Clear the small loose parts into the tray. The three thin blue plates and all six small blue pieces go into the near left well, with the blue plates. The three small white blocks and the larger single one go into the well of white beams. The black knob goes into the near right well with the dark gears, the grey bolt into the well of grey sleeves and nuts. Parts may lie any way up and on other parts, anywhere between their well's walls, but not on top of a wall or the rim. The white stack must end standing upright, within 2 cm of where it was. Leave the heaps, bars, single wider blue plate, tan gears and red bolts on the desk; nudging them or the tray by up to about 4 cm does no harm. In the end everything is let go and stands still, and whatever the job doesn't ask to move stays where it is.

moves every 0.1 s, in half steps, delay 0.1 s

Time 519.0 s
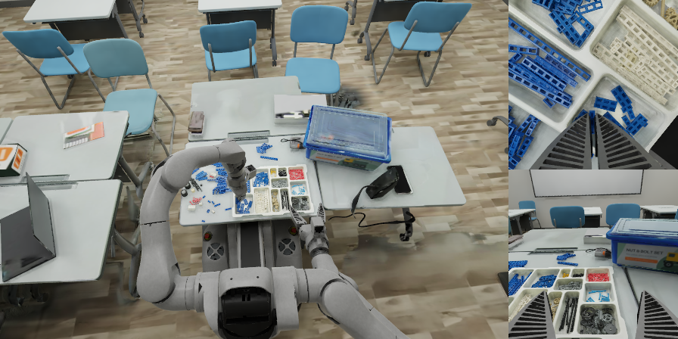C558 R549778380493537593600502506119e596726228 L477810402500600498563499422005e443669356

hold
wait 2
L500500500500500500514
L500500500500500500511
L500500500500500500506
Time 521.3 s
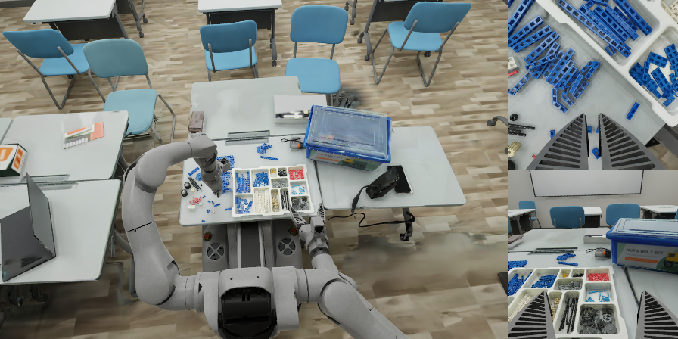C558 R549778380493537593600502506119e596726228 L448804406500600497572498431015e426663353

L432496516503492501500
L444496514
L461496512502496499500
L472506511
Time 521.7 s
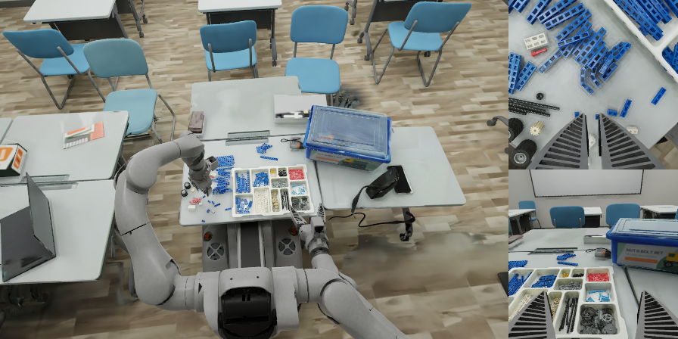C558 R549778380493537593600502506119e596726228 L436804408500600498575499434015e421663353

L476514510501496502500
L478518506
L482516504
L487512504500498500500
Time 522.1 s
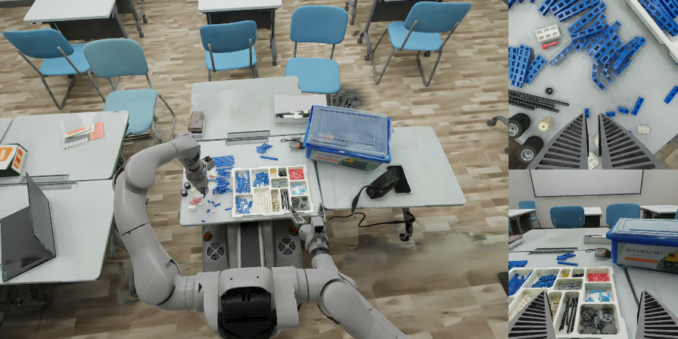C558 R549778380493537593600502506119e596726228 L432806409500600498577499436015e419665353

L489508505
L493508504
L495510503
L495510503
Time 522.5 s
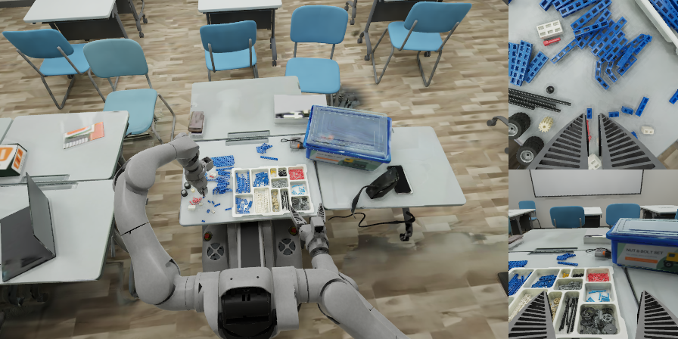C558 R549778380493537593600502506119e596726228 L432808409500600497577498437015e419666354

L494510505
L494510505
L495506504
L495502504
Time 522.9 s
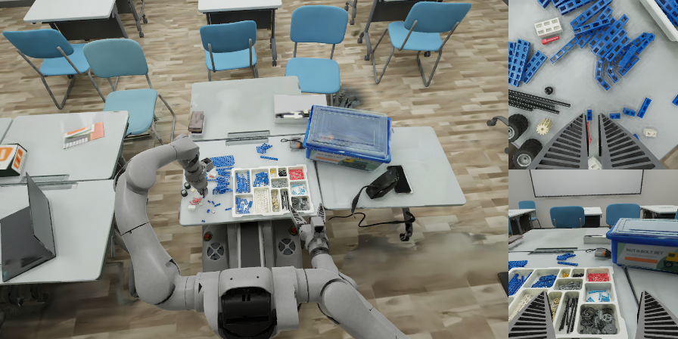C558 R549778380493537593600502506119e596726228 L431810409500600497577498437015e419667354

L495500504
L495500504
L495500504
L495500504
L495500504
L497500504
hold
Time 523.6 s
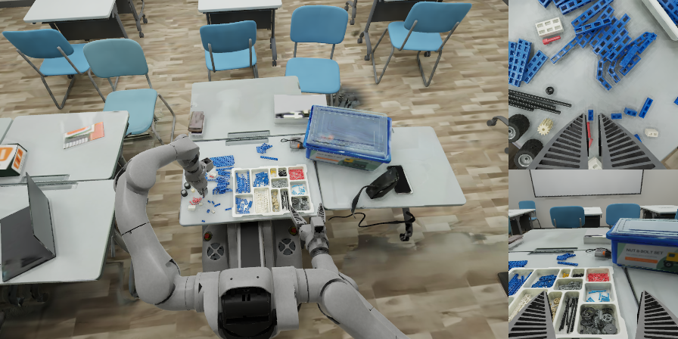C558 R549778380493537593600502506119e596726228 L431810410500600498577498437015e419667354

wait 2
L500508500
L498516501
L500518500
L499518498
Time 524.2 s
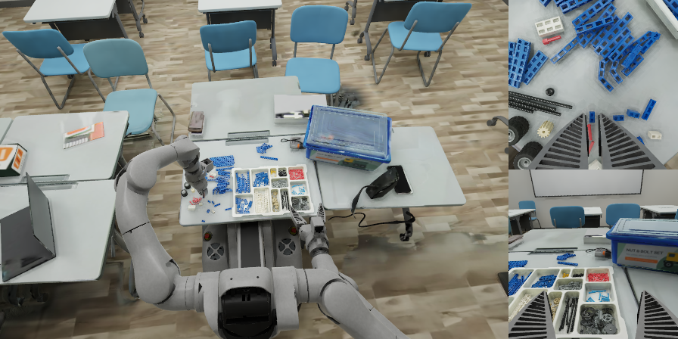C558 R549778380493537593600502506119e596726228 L431812410500600498577499436015e419668355

L499516498
L499514498
L499510498
L499508498
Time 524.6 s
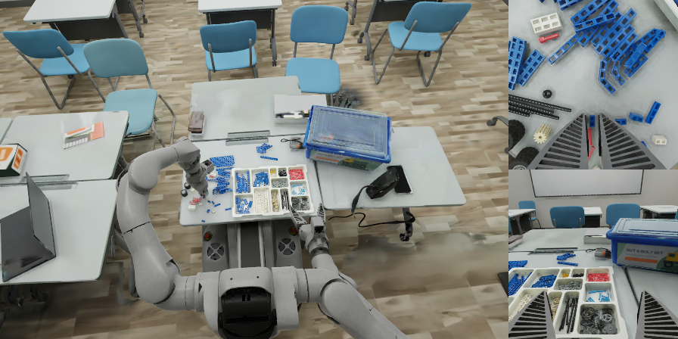C558 R549778380493537593600502506119e596726228 L431814410500600498577499436015e419670355

L499504498
L499504498
L499502498500500500495
L499502498500500500495
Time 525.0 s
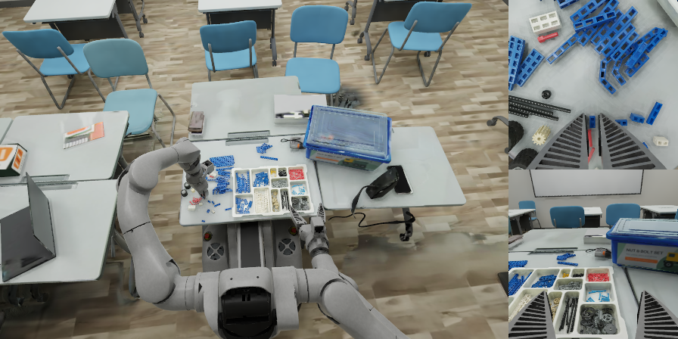C558 R549778380493537593600502506119e596726228 L431815410500600498577499436014e419670356

L499502498500500500495
L498502496500498500495
L500502496500498500495
L504500494499500498495
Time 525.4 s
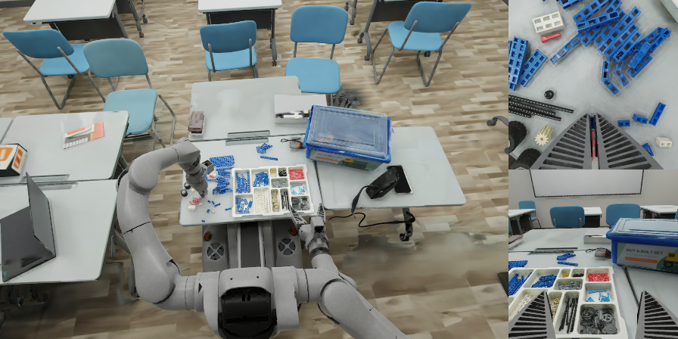C558 R549778380493537593600502506119e596726228 L430815411499600499577500436005e419670356

L504500494499500498495
L504500494
L502492495497500499509
L502482495
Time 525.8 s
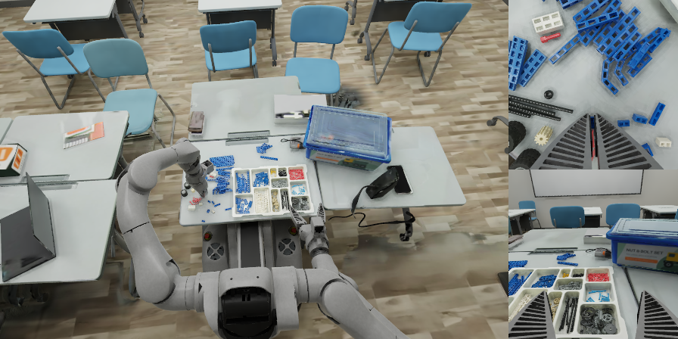C558 R549778380493537593600502506119e596726228 L431815410500600499577499436005e418670355

L501462497
L505446497500504500500
L534454488500506500500
L559468480500508500500
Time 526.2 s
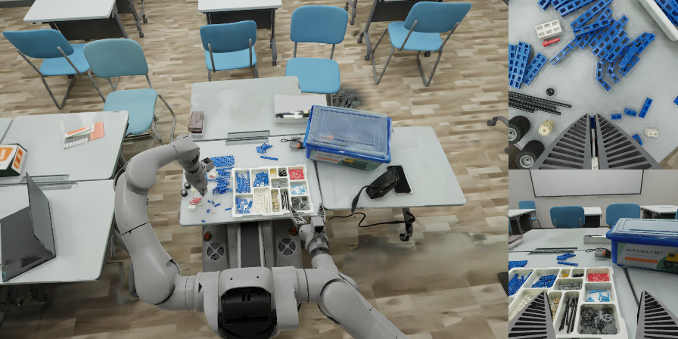C558 R549778380493537593600502506119e596726228 L432808410500600498576499435005e419666354

L561480475500508500500
L560488473498508501500
L566494472497508499500
L573498471497508499500
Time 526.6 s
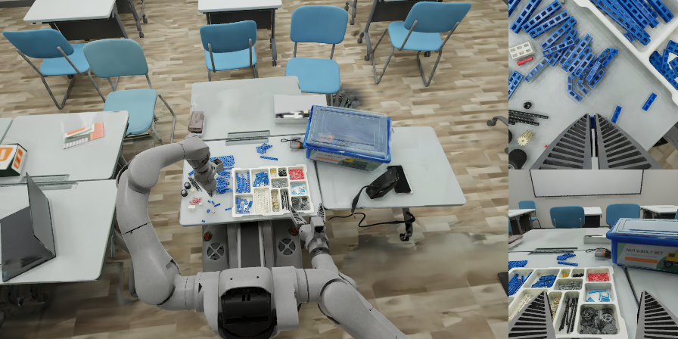C558 R549778380493537593600502506119e596726228 L444805406500600499572499431005e423663353

L570498470498508501500
L571500467498508501500
L570500466498508501500
L571500467500508500500
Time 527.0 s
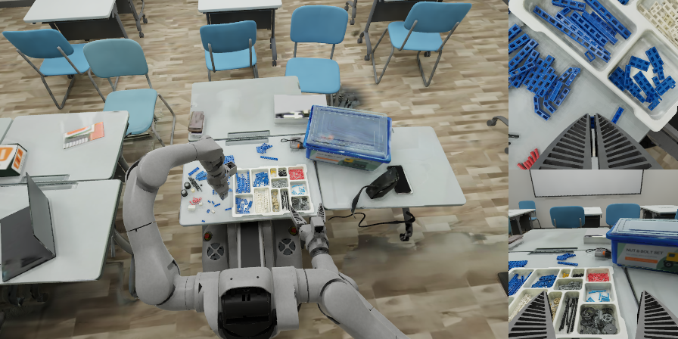C558 R549778380493537593600502506119e596726228 L458804402499600499569500427005e430661353

L566502472499508498500
L557500476497508499500
L540500482
L528508484
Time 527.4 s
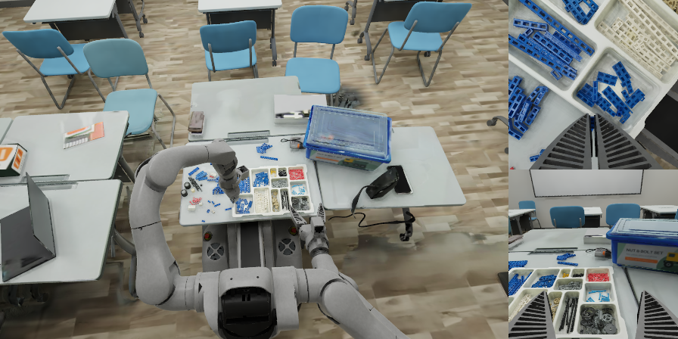C558 R549778380493537593600502506119e596726228 L470805397500600499565499424005e436661353

L524514486498502501500
L524514486
L522512489499502498500e503510505
L518510491e498510505
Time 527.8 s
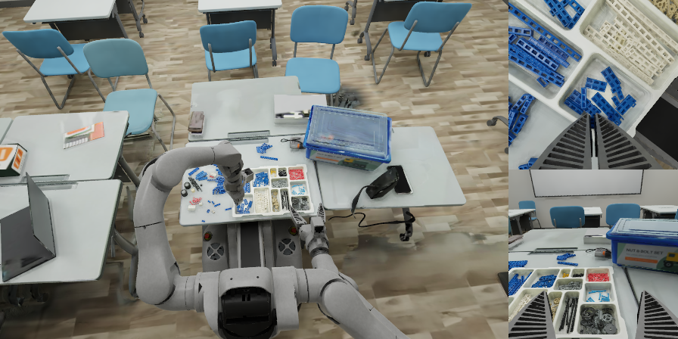C558 R549778380493537593600502506119e596726228 L474807396499600499563500423005e439663354

L511508490
L505508493500502500500
L505508493
L505510493
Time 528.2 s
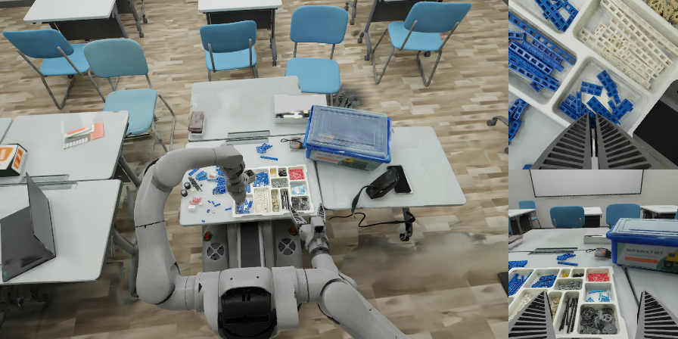C558 R549778380493537593600502506119e596726228 L476808395499600499563500422005e439664354

L503510496
L503510496
L499506498
hold
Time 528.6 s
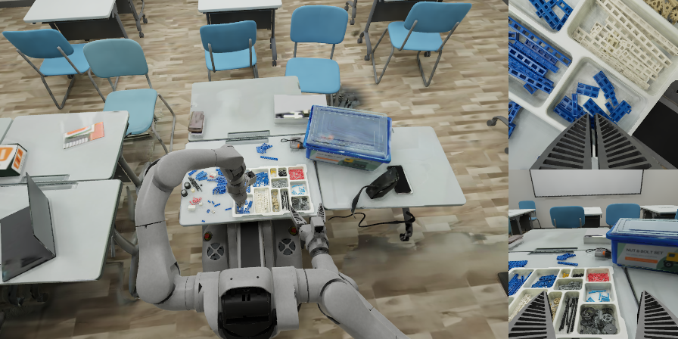C558 R549778380493537593600502506119e596726228 L477810394500600499562499422005e439665355

hold
hold
L499500498498500501514
L500500500498500501511
L499500498500500500506
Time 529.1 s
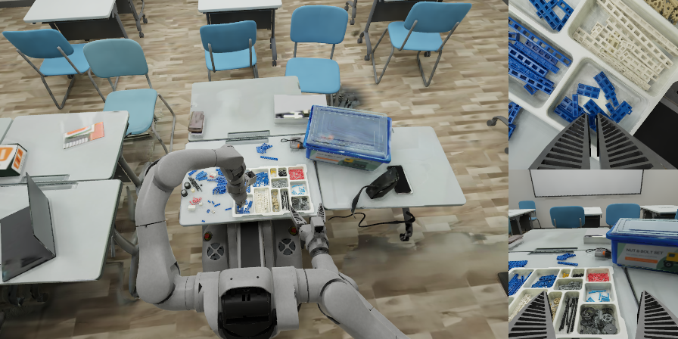C558 R549778380493537593600502506119e596726228 L477810395500600499562499422012e439665355

L498500496
hold
hold
L500484500
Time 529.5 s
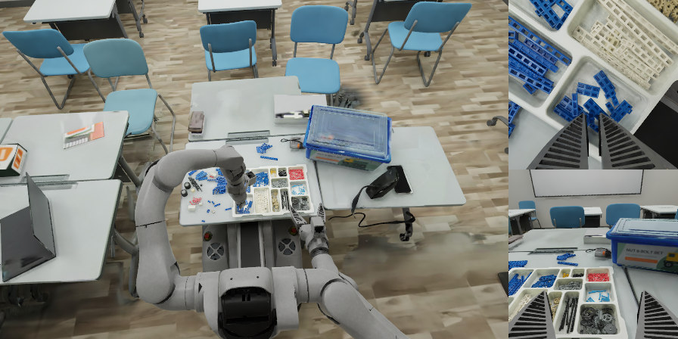C558 R549778380493537593600502506119e596726228 L476811394499600499562499422015e439665355

L500468500
L487460500497504499500
L475460499497508499500
L447476506500512500500
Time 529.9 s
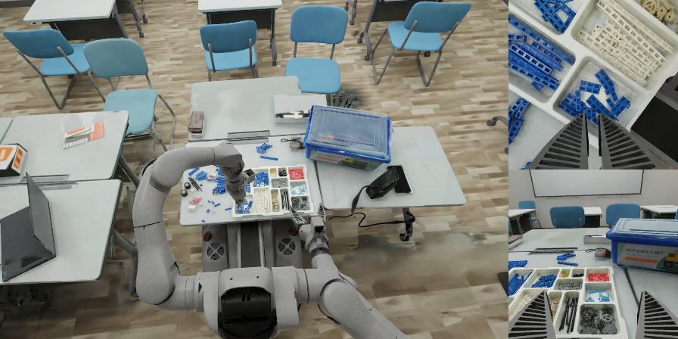C558 R549778380493537593600502506119e596726228 L475805395500600499561499420015e437662353

L434488506500512500500
L445496502498508501500
L449496505499508498500
L444498508499510498500
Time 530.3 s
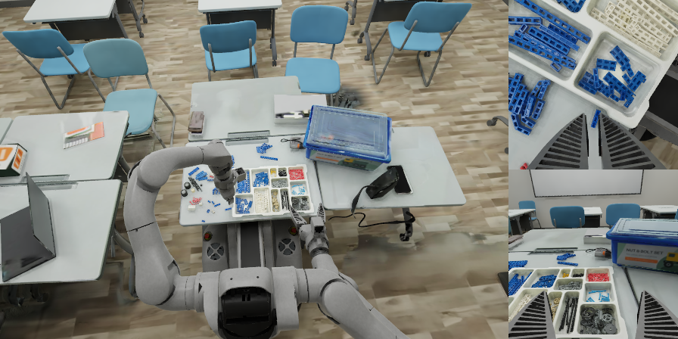C558 R549778380493537593600502506119e596726228 L463803397499600499554499416015e429660352

L444498508499510498500
L462496505499506498500
L474506502500506500500
L479514502
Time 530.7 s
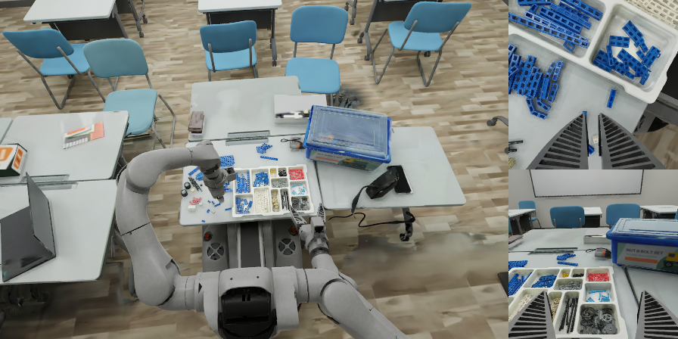C558 R549778380493537593600502506119e596726228 L453804398499600498548499413015e422659351

L482516500499504498500
L486514498499504498500
L489512496
L494508496498502501500
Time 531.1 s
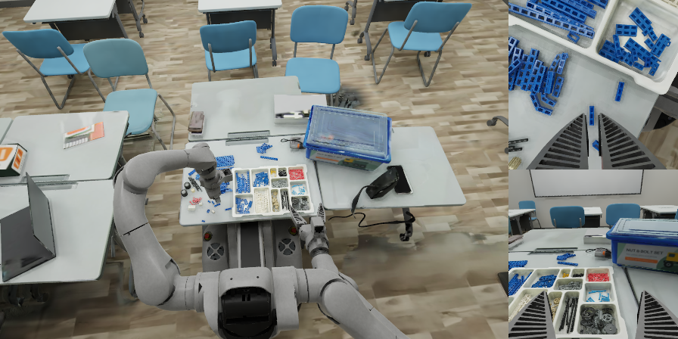C558 R549778380493537593600502506119e596726228 L449806399499600499546500411015e420660351

L496510497
L499510498
L499512498500502500500
L500512500
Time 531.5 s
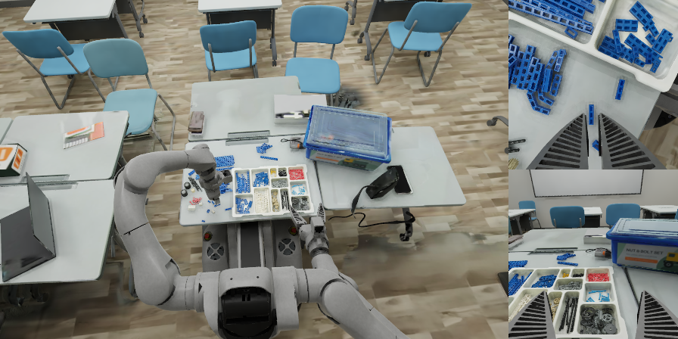C558 R549778380493537593600502506119e596726228 L449808399499600498545499411015e420661352

L499512498
L499508498
hold
hold
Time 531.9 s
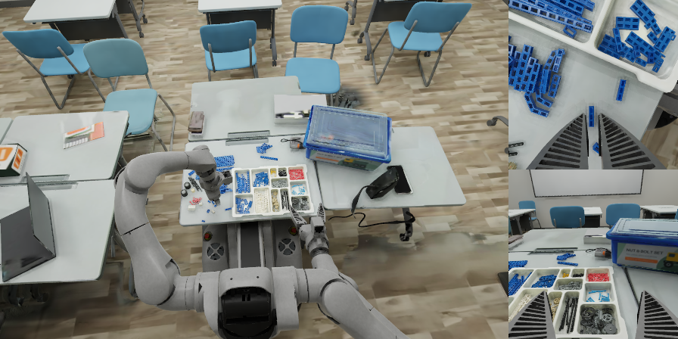C558 R549778380493537593600502506119e596726228 L449809398499600498544499410015e420662352

hold
L501508502
L501516502
L500520500
L499520498
